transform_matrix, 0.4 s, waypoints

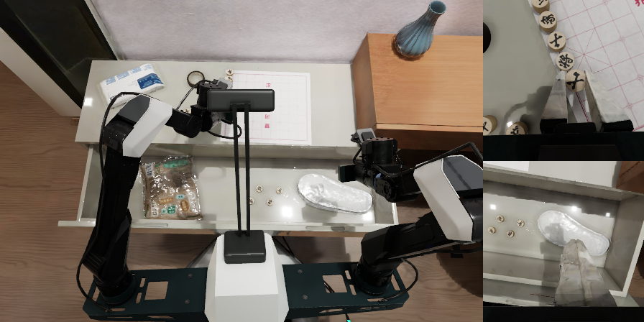R 236 -318 371, 48 4 -88, 9 -100 0, 0. L 471 42 320, 62 -30 -73, -44 -90 -1, 24. Camera -27 -2 1230, 32 0 -95, -4 -100 -1
right matrix: 0.875 0.088 0.476 0.236 0.078 -0.996 0.041 -0.318 0.478 0.001 -0.879 0.371; gripper: 0.000
left matrix: 0.653 -0.441 0.616 0.471 -0.324 -0.898 -0.298 0.042 0.685 -0.005 -0.729 0.320; gripper: 0.024

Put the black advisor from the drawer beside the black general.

right matrix: 0.875 0.088 0.477 0.236 0.078 -0.996 0.041 -0.318 0.478 0.002 -0.878 0.371
left matrix: 0.655 -0.439 0.615 0.471 -0.324 -0.898 -0.296 0.043 0.683 -0.005 -0.730 0.315; gripper: 0.014
